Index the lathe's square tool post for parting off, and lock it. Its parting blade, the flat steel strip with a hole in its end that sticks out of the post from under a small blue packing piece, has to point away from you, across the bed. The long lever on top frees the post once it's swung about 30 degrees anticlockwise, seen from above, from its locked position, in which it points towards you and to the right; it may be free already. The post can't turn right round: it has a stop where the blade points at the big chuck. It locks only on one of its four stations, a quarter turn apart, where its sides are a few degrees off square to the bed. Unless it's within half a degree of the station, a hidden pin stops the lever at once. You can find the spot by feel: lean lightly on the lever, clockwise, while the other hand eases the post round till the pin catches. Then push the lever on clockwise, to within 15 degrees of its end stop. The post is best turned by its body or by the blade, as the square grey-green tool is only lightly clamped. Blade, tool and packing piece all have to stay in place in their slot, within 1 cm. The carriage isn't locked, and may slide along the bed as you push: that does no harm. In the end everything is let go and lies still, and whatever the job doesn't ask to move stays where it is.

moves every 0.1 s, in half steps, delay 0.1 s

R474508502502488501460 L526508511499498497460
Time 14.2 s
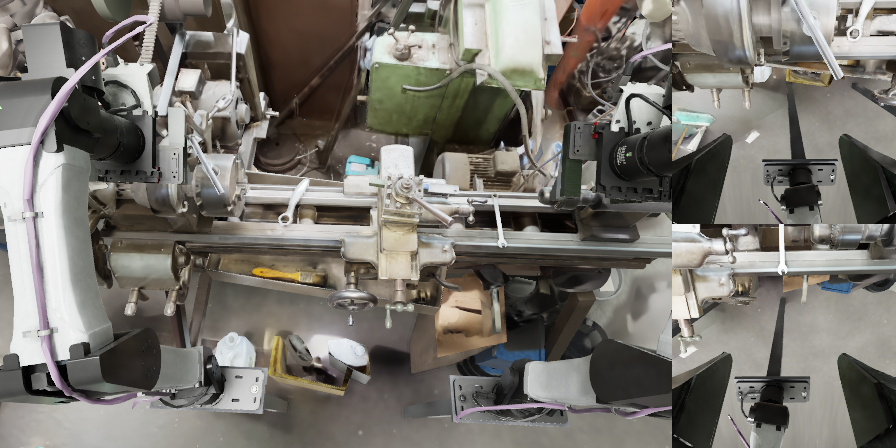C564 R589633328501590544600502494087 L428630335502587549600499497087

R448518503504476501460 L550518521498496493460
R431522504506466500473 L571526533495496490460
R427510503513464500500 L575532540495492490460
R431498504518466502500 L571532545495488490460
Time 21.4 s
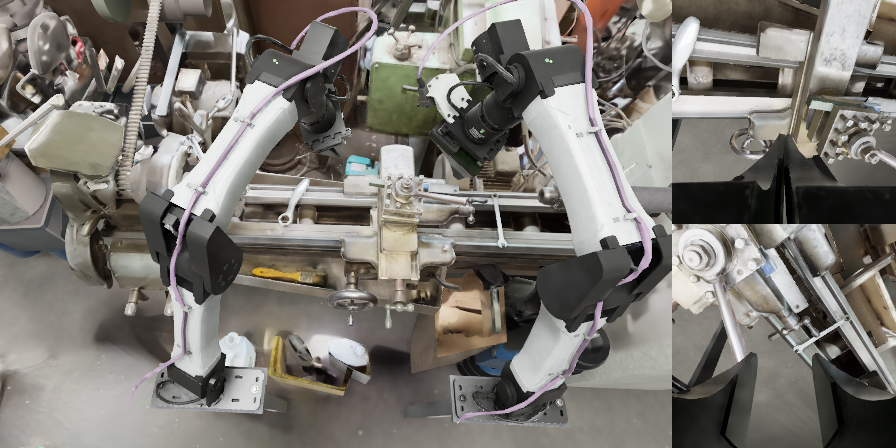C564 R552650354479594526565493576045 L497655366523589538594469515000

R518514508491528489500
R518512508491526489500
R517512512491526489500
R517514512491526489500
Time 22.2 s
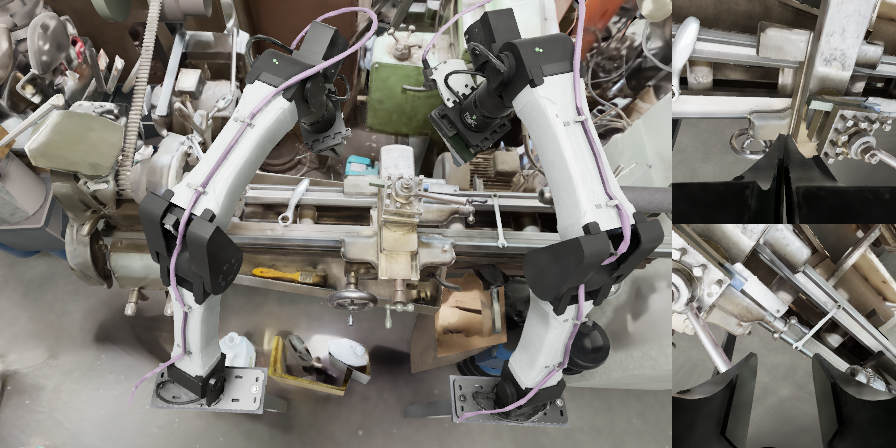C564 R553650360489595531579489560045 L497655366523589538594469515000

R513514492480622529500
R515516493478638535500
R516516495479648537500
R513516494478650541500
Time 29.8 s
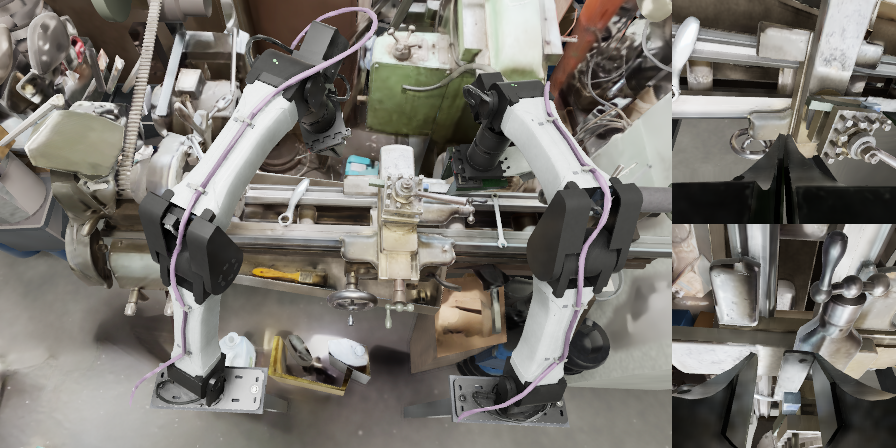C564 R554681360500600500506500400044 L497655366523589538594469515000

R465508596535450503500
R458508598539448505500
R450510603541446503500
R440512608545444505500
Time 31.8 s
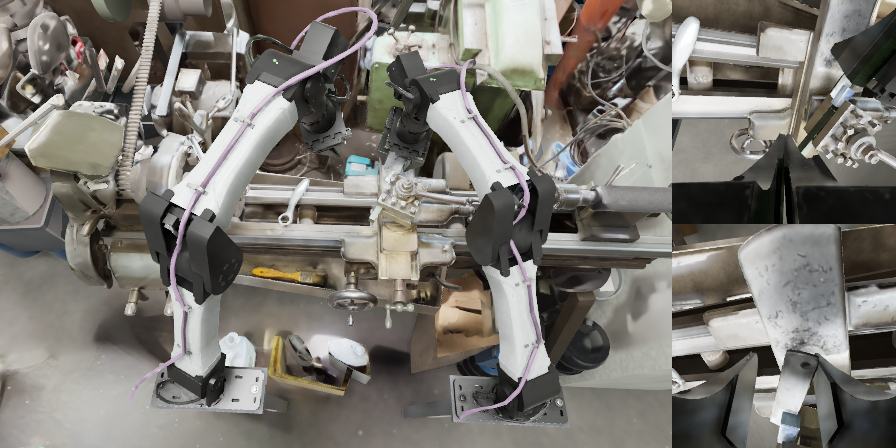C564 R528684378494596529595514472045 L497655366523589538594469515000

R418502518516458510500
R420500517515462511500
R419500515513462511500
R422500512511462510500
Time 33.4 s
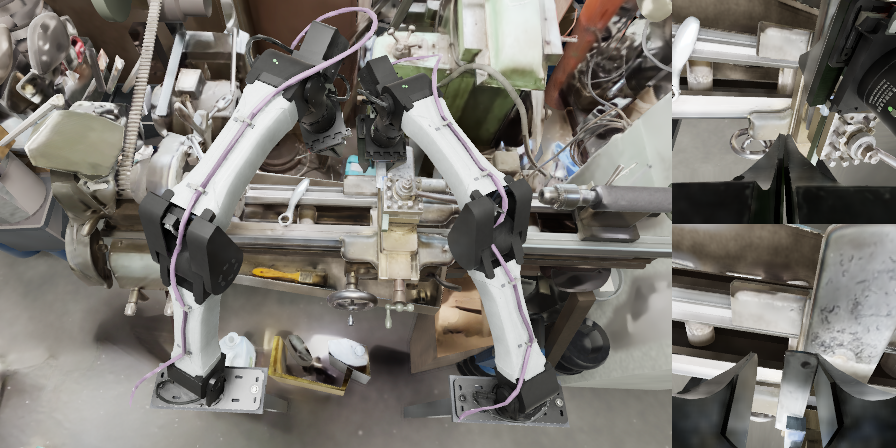C564 R516684375488595529599510508045 L497655366523589538594469515000

R487500521508500509500
R490500522506500506500
R492500523507500504500
R492500523509500505500
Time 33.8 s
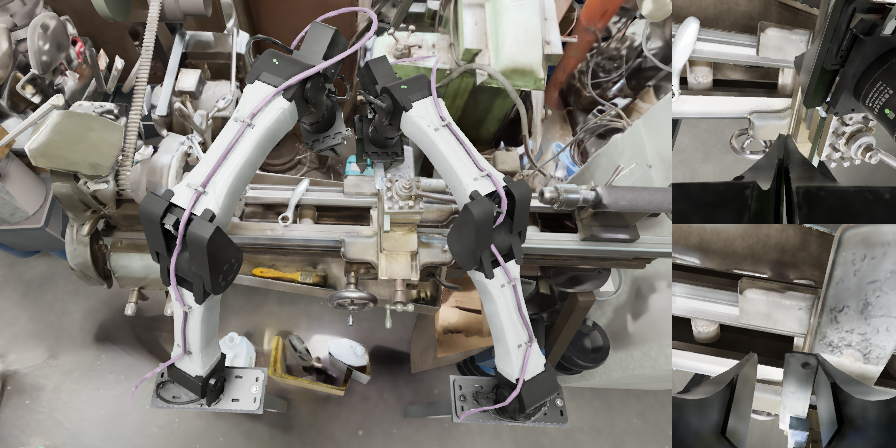C564 R514684375486595529599512509045 L497655366523589538594469515000

R495500521507502504500
R495498520507502504500
R495498520507502504500
R510476520511502504500
R525454521515502505500
R533428520523498506500
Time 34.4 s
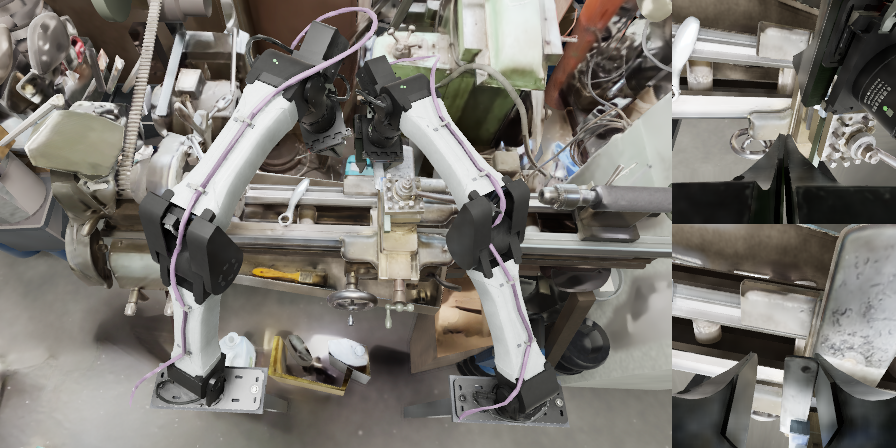C564 R514684375485595529599513509045 L497655366523589538594469515000

R541398516529496508500
R545382515532496507500
R564366509532488498500
R580364502532478488500
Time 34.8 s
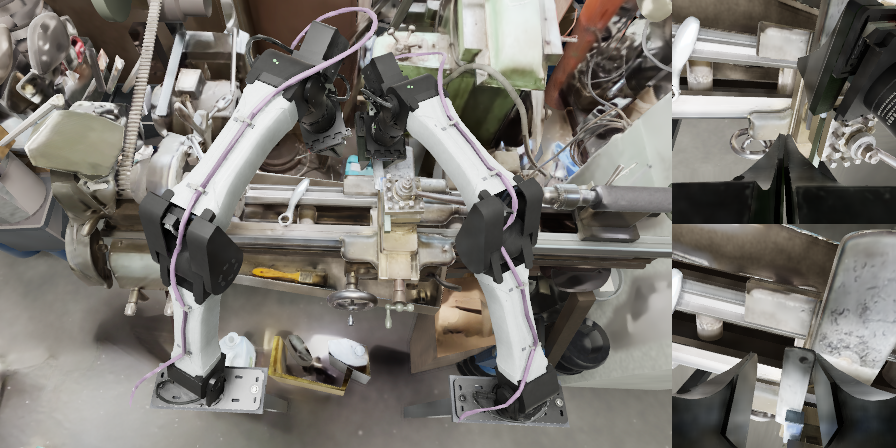C564 R515679376480592533598515515045 L497655366523589538594469515000

R578394499526484486500
R594410490521482475500
R609424484517478470500
R625426473514474465500 L514518515502504501500
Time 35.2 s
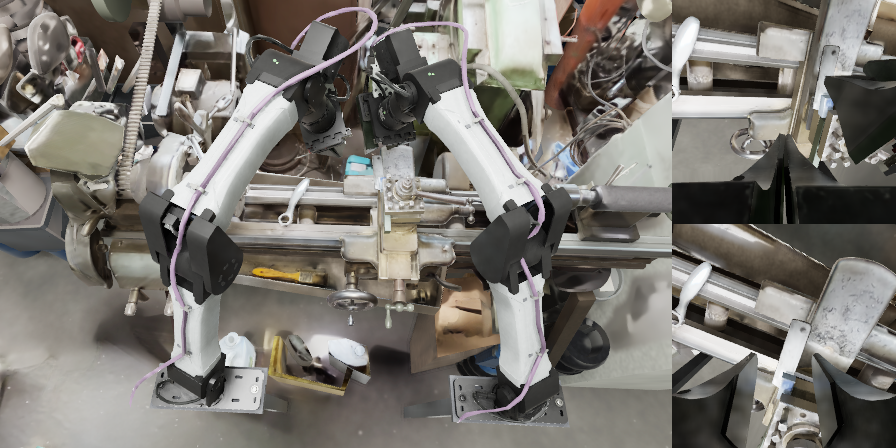C564 R516665376474587543594512533045 L497655366523589538594469515000

R641422459512470464500 L528538531506506500500
R625436460507482468500 L528536531506506500500
R605454466505492474500 L521526524506506500500
R595470456499492478500 L526534530506508500500
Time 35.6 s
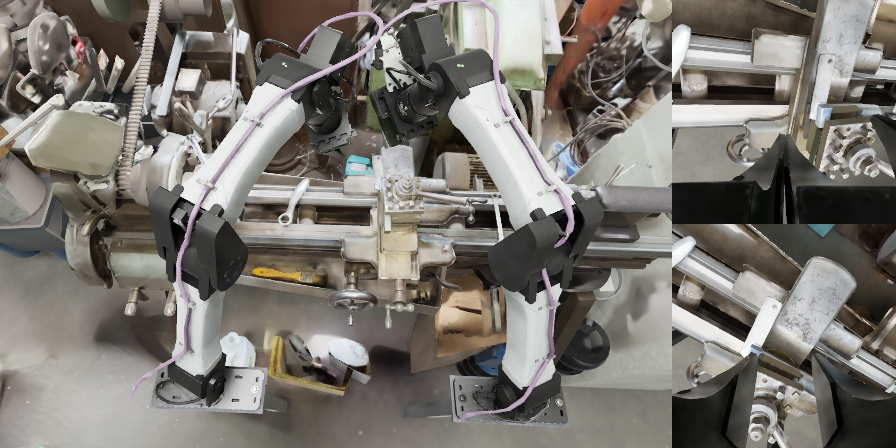C564 R524656374473585546587501549045 L499659368524589538594469513000

R601478439494486481500 L534548543508512501500
R610468432494482485500 L545566553510514501500
R612458418495480490500 L550574557509516503500
R610460406493478496500 L550564557512516502500
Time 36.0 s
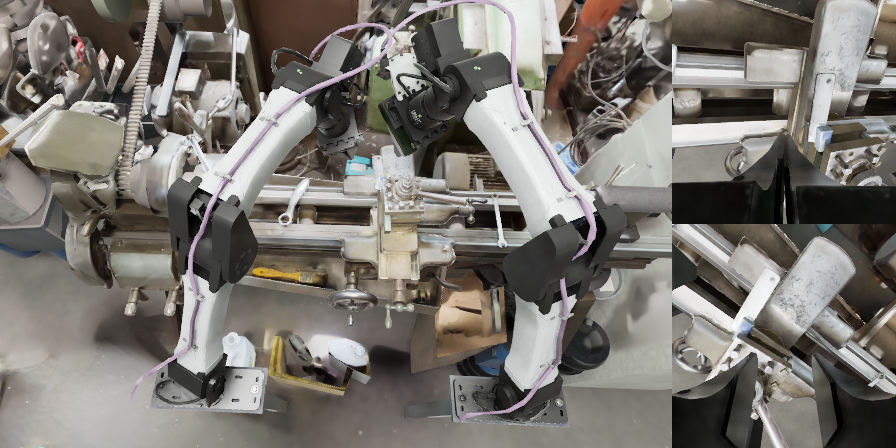C564 R529655368470586541580500560045 L504668373524589538595470510000

R597472406491478497500 L543544553513514500500
R591482406486478497500 L529536539509512503500
R584490408484480497500 L517528525505510504500
R582496409485482495500 L509526516502508505500
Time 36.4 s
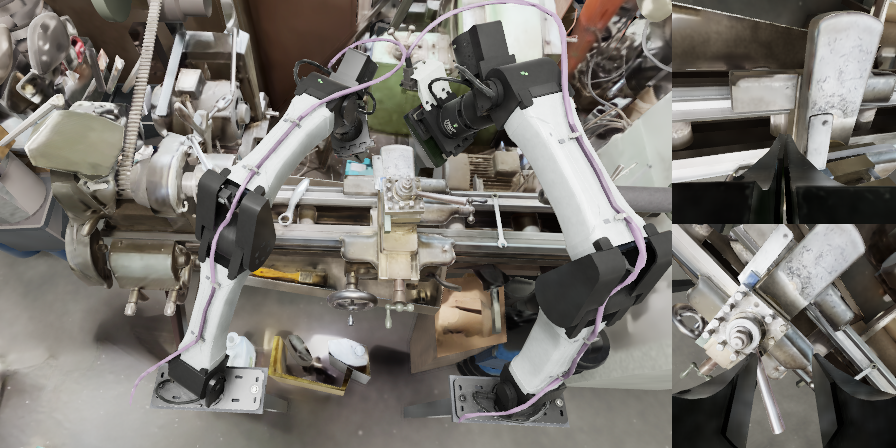C564 R537651359460585534570504571045 L509677378525589537596471505000

R576494414485486495500 L507526511500508506500
R571492423487490494500 L506522508500506506500
R566492430487494494500 L504518506498506506500
R565496433488496492500 L501516498498504506500
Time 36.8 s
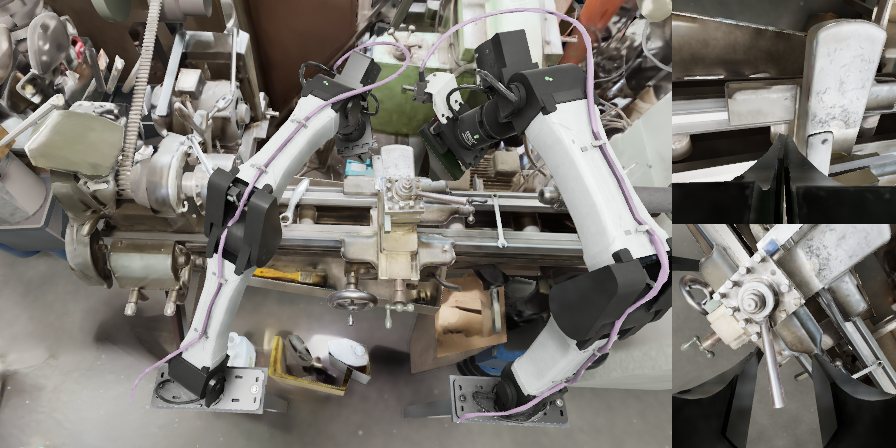C564 R540650352454585528562508578045 L510680380525590537596472503000

R564496437488498492500 L499514496498504506500
R563496439488500492500 L496516492496504505500
R560496440488502492500 L496518492496504507500
R561496438486502491500 L496520494496504507500
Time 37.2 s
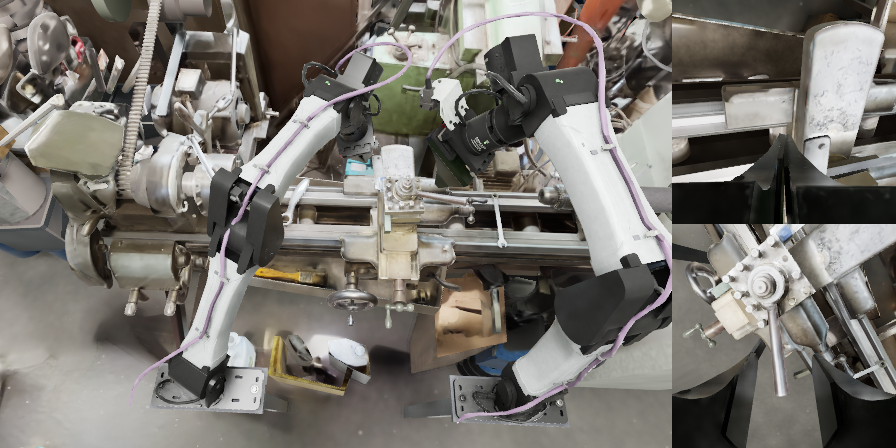C564 R542650349451584523557510582045 L511681381525589537596472503000

R560496440487504489500 L496520494496504507500
R557496445489506490500 L496518494496504507500
R555496451489508490500 L496512494496504505500
R553496455489510488500 L496510494498504506500
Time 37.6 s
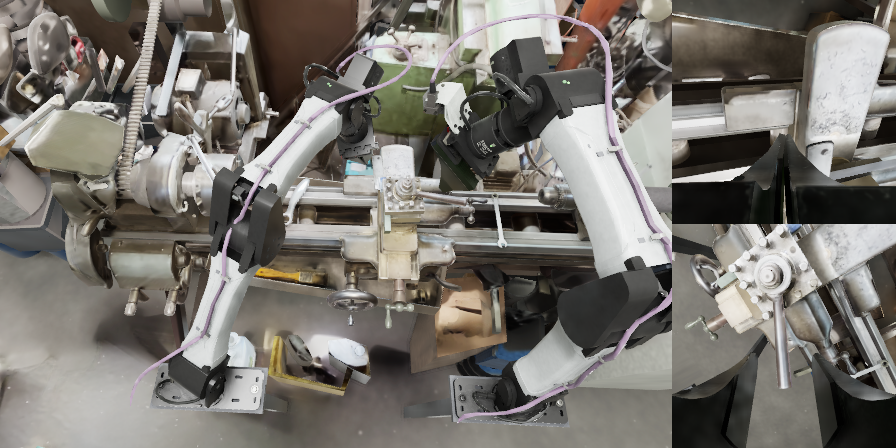C564 R543650346449584521554512584045 L512682381525590536596472503000

R553498457489510488500 L494510492496504505500
R552496459489510488500 L494510492496504505500
R547498461491510489500 L494510492496504505500
R533502471491506489500 L496506494
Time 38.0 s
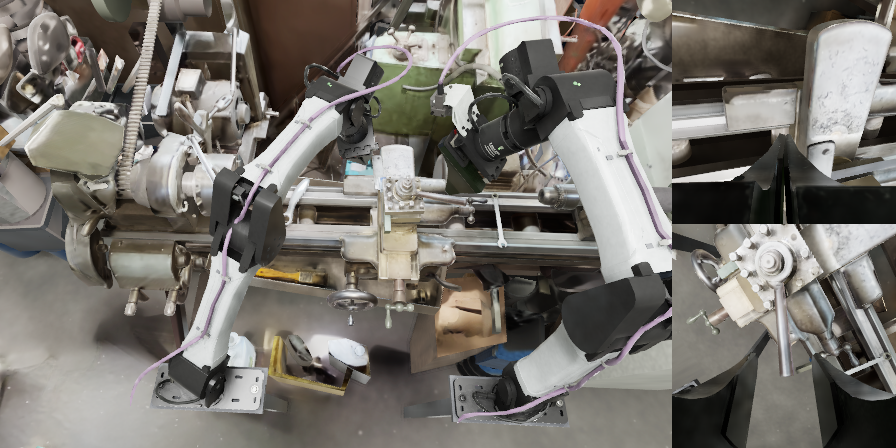C564 R546649344450584521555512582045 L511683380524590535596473502000

R520508479492504491500 L499504497
R510510491494502494500
R505508498
R502504501
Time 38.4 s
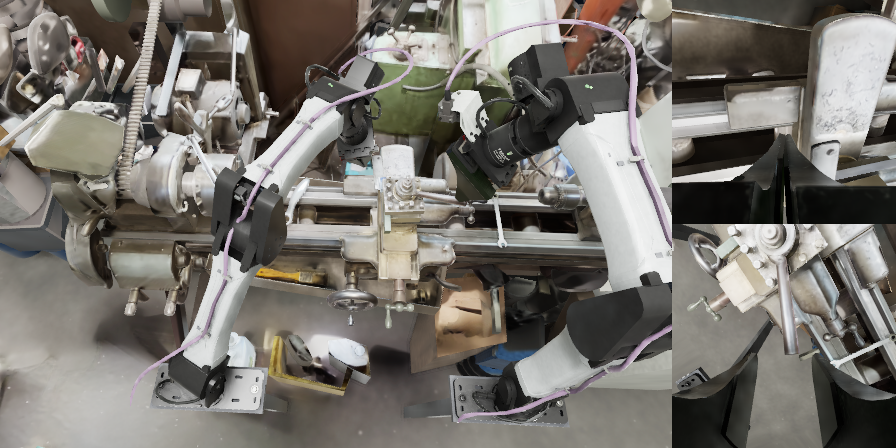C564 R550649341454587519557512581045 L511683380524591534597475501000

hold
R499502504
R499502504
R499502504
R499502504
R499502504
R499502504
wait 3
R497512503499490491500
R495524502500480481500
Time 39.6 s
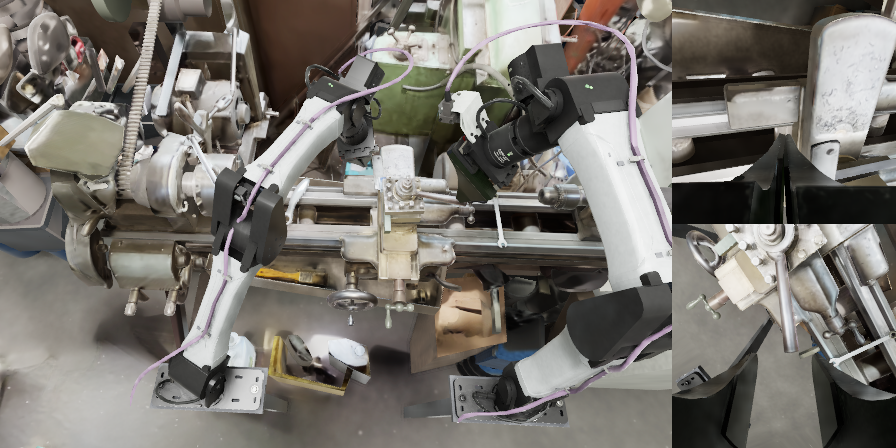C564 R550649341455587519558512581045 L511683380524591534597475501000

R492534504501472471500
R492540504501466466500
R495554502501472471500
R503564503501480477500
